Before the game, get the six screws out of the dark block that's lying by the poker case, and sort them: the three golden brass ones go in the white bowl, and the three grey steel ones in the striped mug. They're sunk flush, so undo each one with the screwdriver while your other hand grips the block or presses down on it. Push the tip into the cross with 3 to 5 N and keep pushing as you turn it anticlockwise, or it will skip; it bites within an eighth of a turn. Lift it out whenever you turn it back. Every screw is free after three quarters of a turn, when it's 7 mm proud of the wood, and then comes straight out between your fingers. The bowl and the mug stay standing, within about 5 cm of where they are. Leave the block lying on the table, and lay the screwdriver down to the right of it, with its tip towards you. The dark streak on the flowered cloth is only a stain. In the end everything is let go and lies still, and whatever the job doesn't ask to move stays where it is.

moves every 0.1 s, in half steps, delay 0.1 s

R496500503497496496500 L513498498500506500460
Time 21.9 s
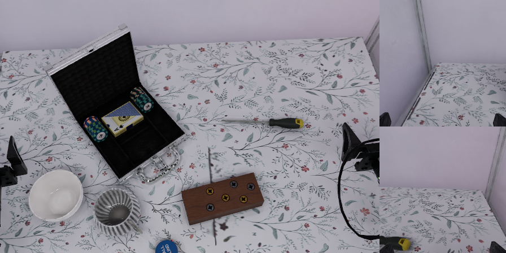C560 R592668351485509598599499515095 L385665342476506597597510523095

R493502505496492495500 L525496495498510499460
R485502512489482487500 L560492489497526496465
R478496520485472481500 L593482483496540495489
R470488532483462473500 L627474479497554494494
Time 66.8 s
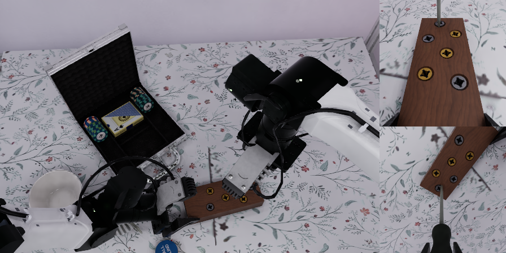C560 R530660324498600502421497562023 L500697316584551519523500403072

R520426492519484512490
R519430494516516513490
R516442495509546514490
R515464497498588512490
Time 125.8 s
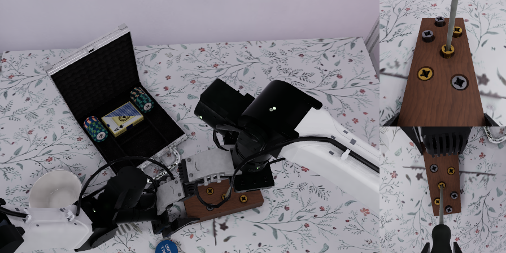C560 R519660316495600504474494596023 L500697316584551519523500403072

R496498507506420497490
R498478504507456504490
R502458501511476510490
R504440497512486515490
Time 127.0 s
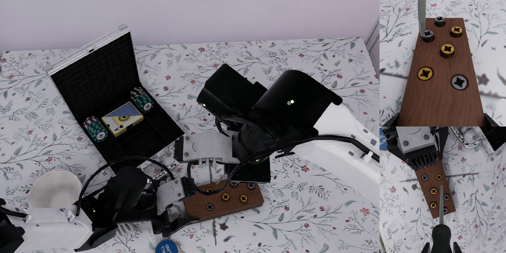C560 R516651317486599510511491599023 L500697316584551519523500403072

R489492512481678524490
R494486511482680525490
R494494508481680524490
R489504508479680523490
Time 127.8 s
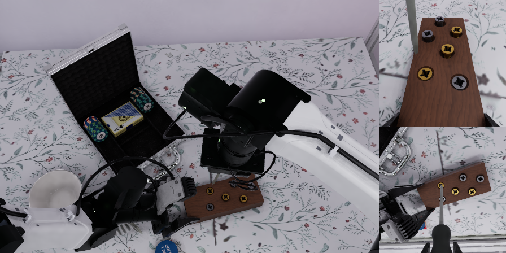C560 R512655317487599510597515480023 L500697316584551519523500403072

R484520501481634515490
R488514501488586510490
R492504503495546506490
R494498503500524504490
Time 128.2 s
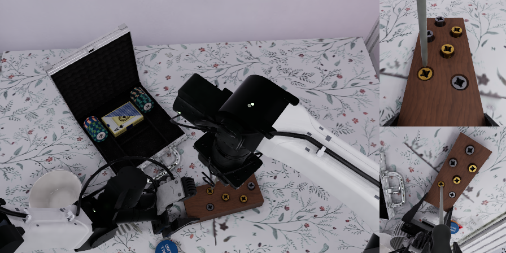C560 R510658317488599509567515427023 L500697316584551519523500403072

R496498503501512503490
R496498503501506503490
R496498503
hold
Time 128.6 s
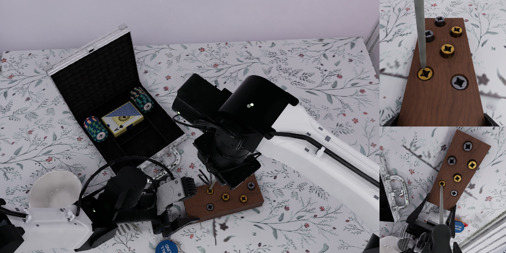C560 R510658317487599510562515423023 L500697316584551519523500403072

hold
R498508504498502499490
R496518503497502496490
R495526504496502495490
R495530504497502494490
R495530504497502494490
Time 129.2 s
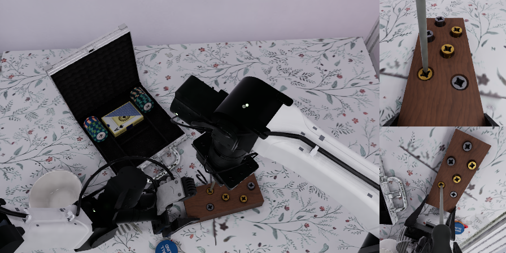C560 R509661317489599508562513423023 L500697316584551519523500403072

R498528504497502494490
R502524501499476493490
R502524501500452491490
R504524500506404489490
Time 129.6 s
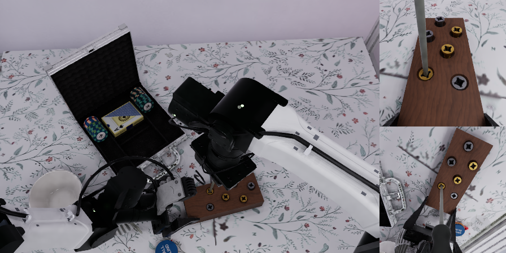C560 R509662317489599508564513424023 L500697316584551519523500403072

R507524499510366489490
R509524500514340487490
R508524502516326486490
R509524505517318484490
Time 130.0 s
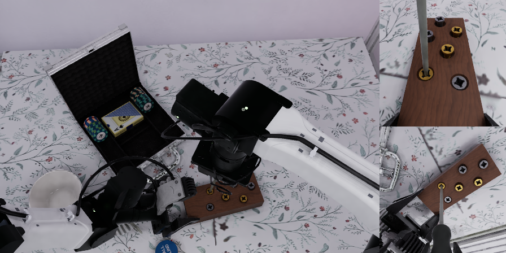C560 R510662317488599507594514469023 L500697316584551519523500403072

R508524506517314484490
R506522510517310484490
R505520512517308484490
R501520514518304482490
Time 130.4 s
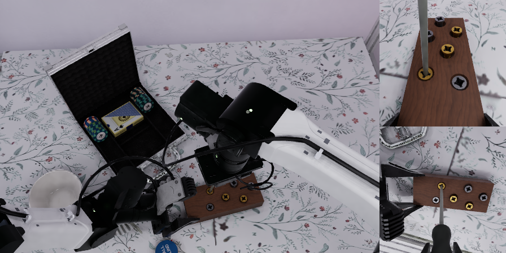C560 R511662317489599506589507546023 L500697316584551519523500403072

R501520514518298482490
R499520515518294482490
R498518517518290482490
R493518517519286481490
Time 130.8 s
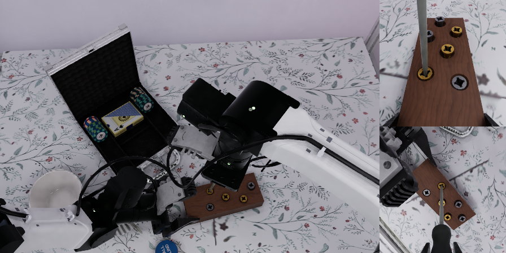C560 R512662318490599506531498595023 L500697316584551519523500403072

R492518516519282481490
R490518515520278479490
R488518514520274479490
R489518512516320483490
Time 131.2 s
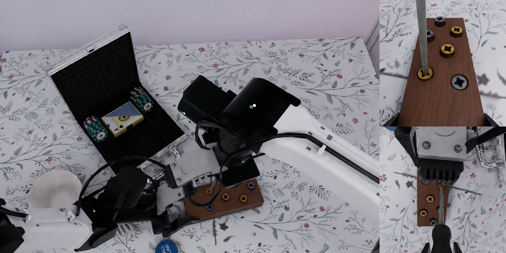C560 R511661319492599507455490589023 L500697316584551519523500403072

R490520511509364487490
R495496506510410494490
R498472504510450503490
R500452500512472511490
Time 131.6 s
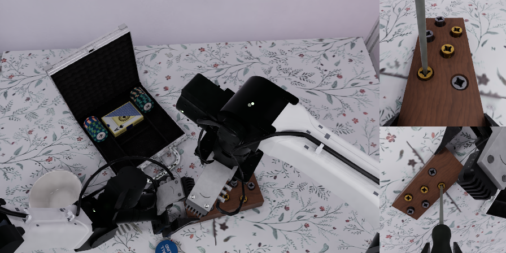C560 R510661320493599508413490548023 L500697316584551519523500403072

R504432497514484516490
R505432496509518518490
R506438497503550520490
R507450499492596523490
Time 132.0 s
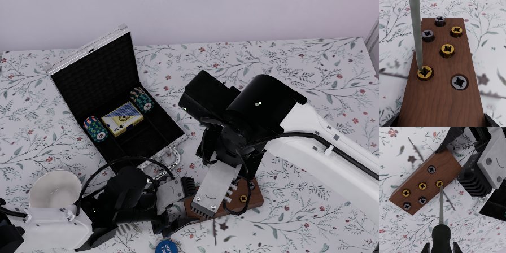C560 R511657319490599511412486545023 L500697316584551519523500403072

R507458499485632524490
R509458500482656526490
R511456501482670526490
R512458502480676526490
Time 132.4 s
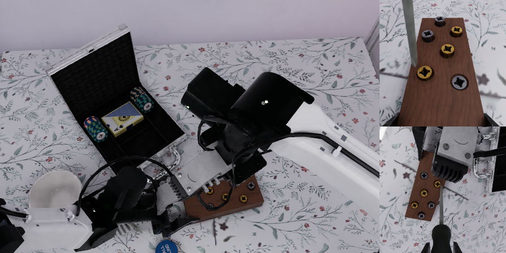C560 R511655319488599510451485586023 L500697316584551519523500403072

R512462502480678526490
R512468502481680524490
R513478505479682523490
R511482506479682523490
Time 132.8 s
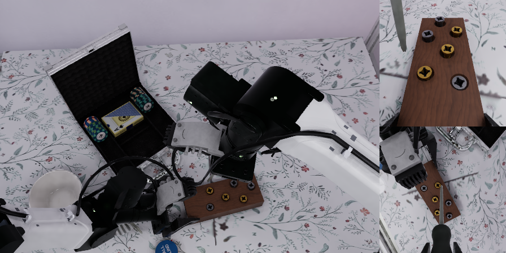C560 R512651319486598510530495595023 L500697316584551519523500403072

R508486506481682524490
R502496505479682523490
R494508503477680522490
R487518502475680521490
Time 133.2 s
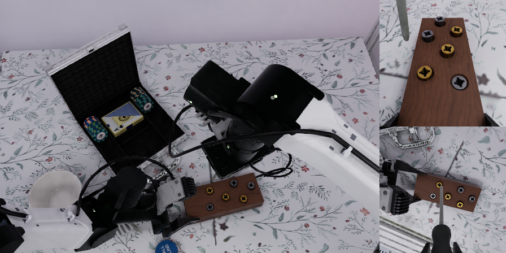C560 R513651318486598510591509541023 L500697316584551519523500403072

R482522500475678521490
R480522499475678521490
R479526498475678521490
R482520500481632515490
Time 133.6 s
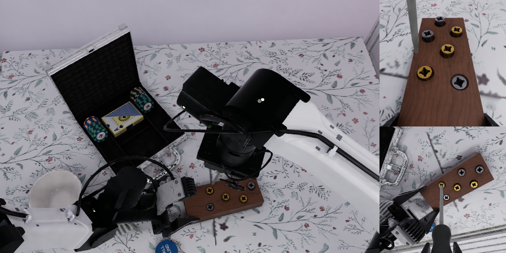C560 R511655317487599510590516460023 L500697316584551519523500403072

R488516501488584510490
R492506503495544506490
R495498502500522504490
R497498501501512503490
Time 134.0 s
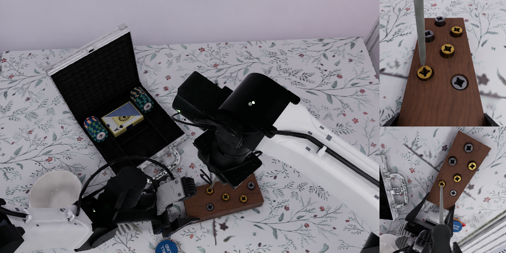C560 R510657317487599509564515425023 L500697316584551519523500403072

R497498501501506503490
hold
R499494502
R500494500
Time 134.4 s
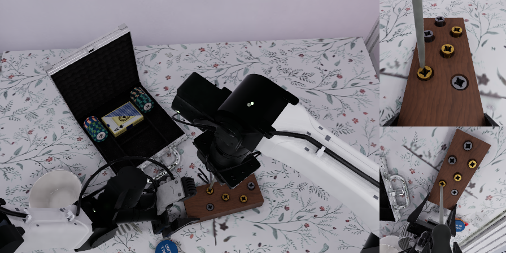C560 R509658317487599510562516423023 L500697316584551519523500403072

R500494500
R500494500
R500494500
R500494500
R499502502500500500490
R496510503499500497490
R496518503496500495490
R495526504495500493490
R495532504495500493490
R496526503497500494490
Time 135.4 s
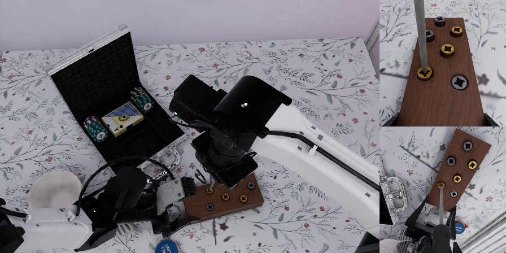C560 R509660317489599508562513422023 L500697316584551519523500403072

R499520502499476493490
R502520501502452492490
R504520500507404490490
R505520498510366489490
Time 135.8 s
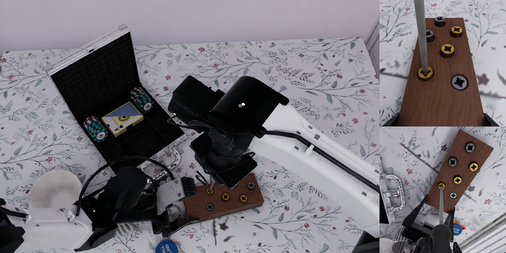C560 R509661317489599507569513429023 L500697316584551519523500403072

R507520499514338487490
R508520502516324486490
R507518504518318487490
R506518505519314485490
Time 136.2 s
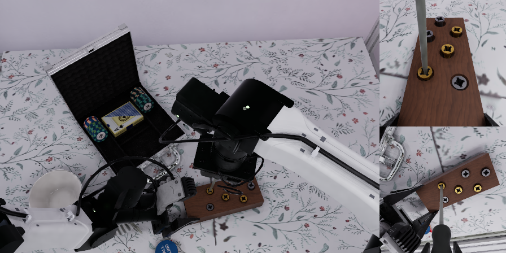C560 R510661317488599507599513489023 L500697316584551519523500403072

R504518509519310485490
R503518511518306482490
R502518513518302482490
R501516516520296483490
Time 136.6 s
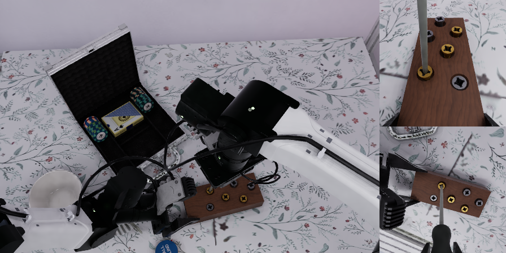C560 R512661317489599506579505561023 L500697316584551519523500403072

R499516515521292482490
R496516516521288482490
R493516517521282482490
R492516516522278480490
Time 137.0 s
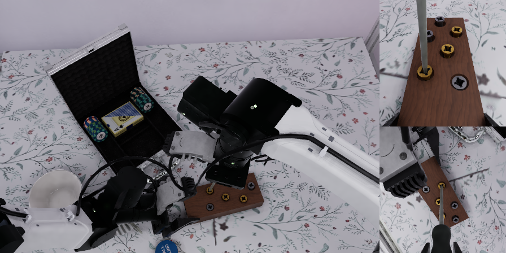C560 R512660318490599506514496599023 L500697316584551519523500403072

R493516514516322483490
R491516513511368488490
R494496508510412494490
R497472505510450503490
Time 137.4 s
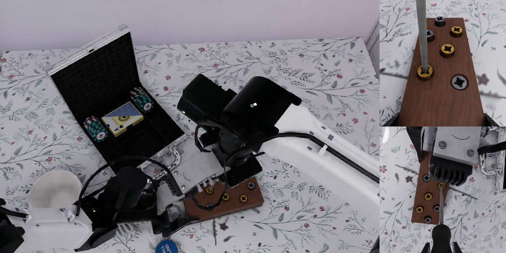C560 R511660319492599507447490584023 L500697316584551519523500403072

R502452501511472510490
R505432498514484516490
R505426494509518521490
R507424490504548522490
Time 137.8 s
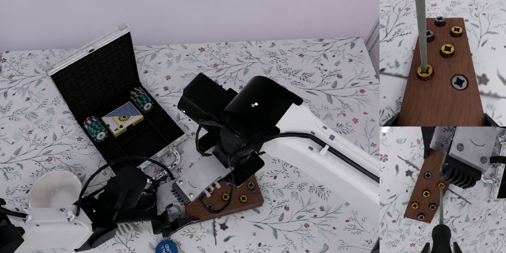C560 R511658319491599509436487576023 L500697316584551519523500403072

R506444485492592523490
R504464480483626523490
R501472473480648521490
R503472468478660520490
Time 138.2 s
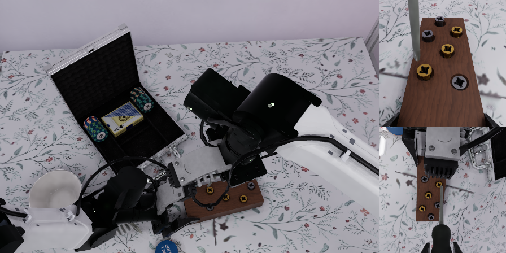C560 R512654317487599510471486595023 L500697316584551519523500403072

R507472470478668520490
R510472476481672519490
R510472485483676520490
R509470491484678521490
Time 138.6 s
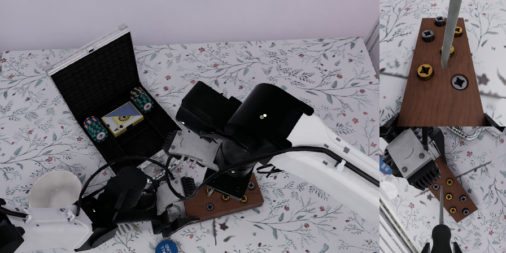C560 R511654312488599507545499589023 L500697316584551519523500403072

R503480495484678521490
R497488496483680520490
R492498498484680518490
R488508496480680517490
